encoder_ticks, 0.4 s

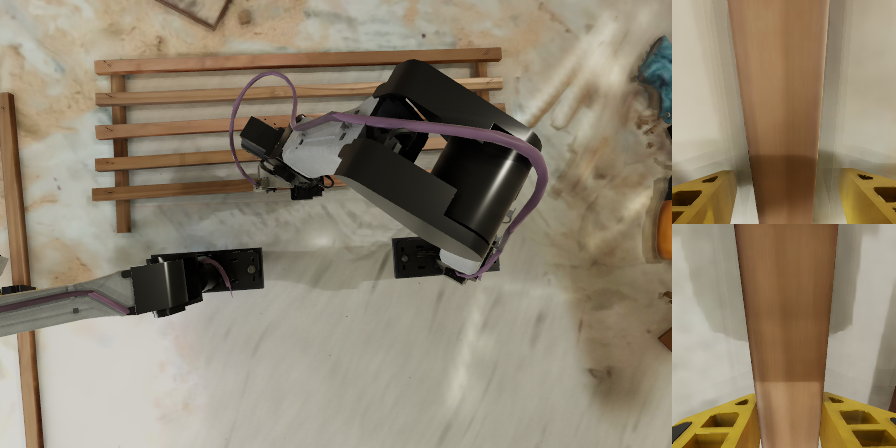R joints 56 119 59 -29 0 -34, 178 33 39, 0 1 -100, 100 1 0, 27. L joints 94 149 107 -49 -1 91, -37 699 13, -1 -2 -100, 5 -100 2, 52. Camera 57 -1 674, 3 -3 -100, -7 -100 3
2689,3407,2716,1719,2048,1662,27,3122,3743,3266,1489,2041,3085,52

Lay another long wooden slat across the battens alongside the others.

2688,3424,2708,1738,2051,1660,0,3121,3747,3271,1487,2047,3085,53
